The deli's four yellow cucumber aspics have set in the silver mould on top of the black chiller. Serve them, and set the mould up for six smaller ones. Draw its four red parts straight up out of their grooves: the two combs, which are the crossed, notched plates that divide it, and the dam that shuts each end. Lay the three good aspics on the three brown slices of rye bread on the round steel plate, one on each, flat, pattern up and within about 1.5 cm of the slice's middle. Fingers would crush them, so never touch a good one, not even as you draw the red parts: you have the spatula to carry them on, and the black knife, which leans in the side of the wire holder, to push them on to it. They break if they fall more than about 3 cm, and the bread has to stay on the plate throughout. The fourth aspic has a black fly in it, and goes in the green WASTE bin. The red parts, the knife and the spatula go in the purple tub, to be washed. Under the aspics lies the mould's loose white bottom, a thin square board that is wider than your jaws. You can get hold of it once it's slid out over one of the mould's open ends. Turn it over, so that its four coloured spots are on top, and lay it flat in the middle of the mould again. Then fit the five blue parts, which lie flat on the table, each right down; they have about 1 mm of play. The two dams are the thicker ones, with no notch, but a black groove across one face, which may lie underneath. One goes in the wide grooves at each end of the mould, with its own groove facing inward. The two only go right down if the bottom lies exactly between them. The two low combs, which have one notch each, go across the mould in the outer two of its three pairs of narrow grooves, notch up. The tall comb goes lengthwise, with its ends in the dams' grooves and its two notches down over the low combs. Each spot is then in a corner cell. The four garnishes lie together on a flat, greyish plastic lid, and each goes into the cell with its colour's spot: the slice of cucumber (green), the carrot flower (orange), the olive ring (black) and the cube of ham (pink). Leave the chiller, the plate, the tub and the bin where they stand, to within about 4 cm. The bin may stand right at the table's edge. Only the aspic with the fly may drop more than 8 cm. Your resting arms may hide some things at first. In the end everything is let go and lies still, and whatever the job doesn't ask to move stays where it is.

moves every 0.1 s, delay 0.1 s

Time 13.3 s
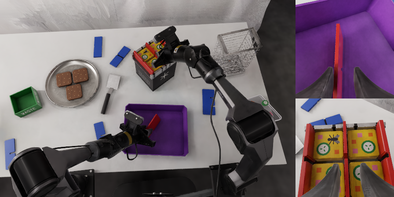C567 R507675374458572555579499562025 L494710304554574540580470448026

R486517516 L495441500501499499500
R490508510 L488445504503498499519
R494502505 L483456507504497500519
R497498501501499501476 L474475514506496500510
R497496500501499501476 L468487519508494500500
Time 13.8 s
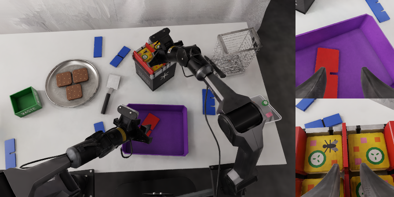C567 R503682378458572555579500561018 L490692306554571545581471449044

R497497500501499500489 L458502528513492502500
R500497501 L451514533515490502500
R500498501 L447519537516488503500
R500498501 L447519539516488505500
R501485501 L447521539514488506500
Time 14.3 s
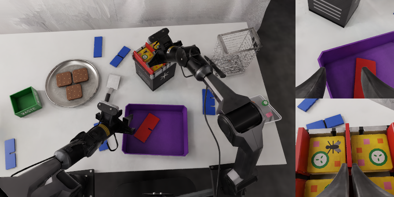C567 R502682378457572555579500562005 L471695318544564563588481458044

R502471500 L446522539513488507500
R502460500501501501497 L449521537511489507500
R503454500 L453520534510490507500
R501454491502499500497 L462515528508492506500
R500459480502497498497 L469512522507494505500
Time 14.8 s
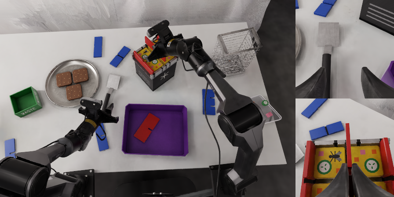C567 R502673379457572555578499563005 L451704331527558577596494471044

R496480459502491495497 L482507513504497503500
R490497442502486493497 L493503506
R485509431503482492497
R483513429504481492497
R483512430505481493497
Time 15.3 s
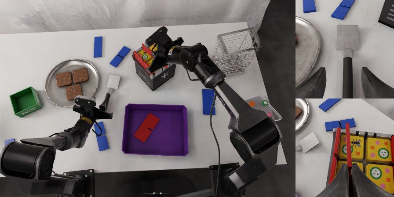C567 R500664361454572552567490573005 L442707337520554582597499478044

R483511430505481493497
R485511432505482493497
R486512435505483493497
R489515443506485492497
R491518449507487492497
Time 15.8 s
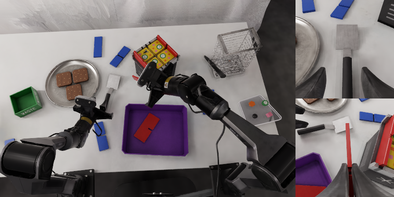C567 R494667336448573544547481586005 L442707337520555581597499477044

R493523457507490493497
R495526463507493494497
R496530471508496495497
R497532476508497495497
R498536483508498497497
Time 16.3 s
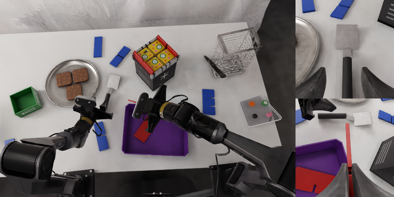C567 R491677317449574545530466589005 L442707337520555581597499477044

R499539488507499498497
R500542493504498500497
R500545495500498501497
R500546495495496501497
R501546495491497502497
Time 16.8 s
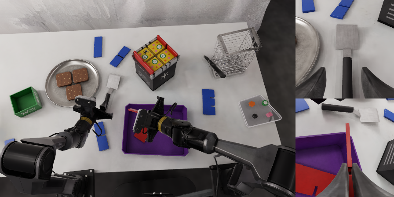C567 R490690314449570550527457586005 L442707337520555581597499477044

R503541496490497501497
R504536496489498500497
R505530496491499500497
R505525495493500499497
R506522495495500499497
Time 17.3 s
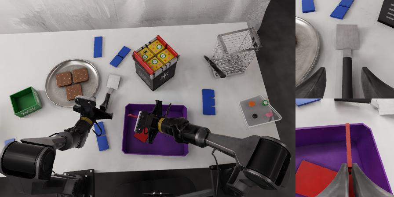C567 R489703313444573540524468592005 L442707337520555581597499477044

R506521495496500499497
R507521495497500499497
R507522496
R507521496500502497497
R506521496501502497497
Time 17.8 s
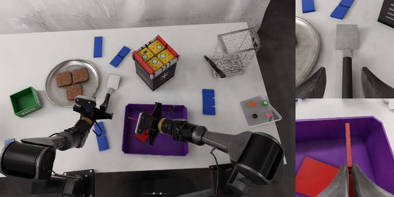C567 R489709313444574536522471593005 L442707337520555581597499477044

R506516496501502497497
R505512495
R505508495499501498523
R505507495498500499523
R506508495498500498516
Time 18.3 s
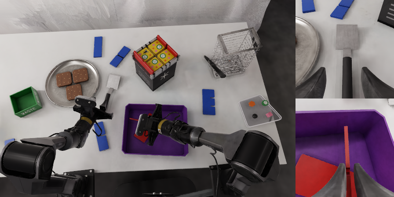C567 R489712313445574539523468592017 L442707337520555581597499477044

R505508495
R505507495
R504505497
R502503498
R502491499
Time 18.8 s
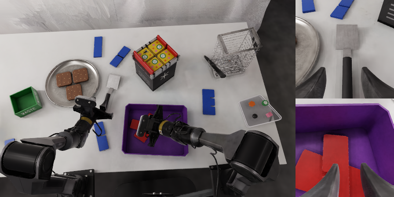C567 R490713312446575538523469592026 L442707337520555581597499477044

R502479499
R504465498501501499500
R503454499
R508445501501502501500
R513440501499504502500
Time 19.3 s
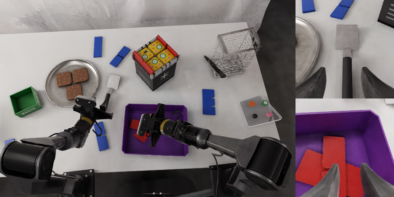C567 R492704311448576539523469592026 L442707337520555581597499477044

R522443505496509505500
R531447512494515506500
R531455529493521507500
R527460542492525508500
R516465556492526510500
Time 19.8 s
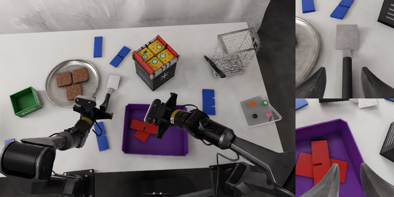C567 R501685316450575543540476588026 L442707337520555581597499477044

R507468563493525510500
R499474567493523510500
R496476568493521509500
R494479564495518509500
R493480560496515509500
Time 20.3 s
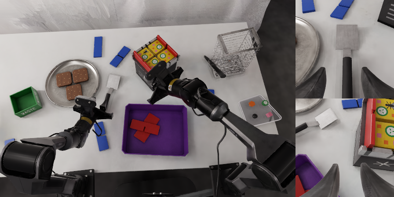C567 R500674343456574552569490572026 L442707337520555581597499477044

R493483548498511507500
R494485539498509506500
R497490522499506504500
R500493511499503502500
R502495504
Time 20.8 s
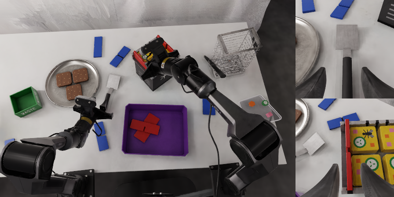C567 R496670359458572555578499562026 L442707337520555581597499477044

R503494503
R503494503
R502494502
R502495502
R501497501
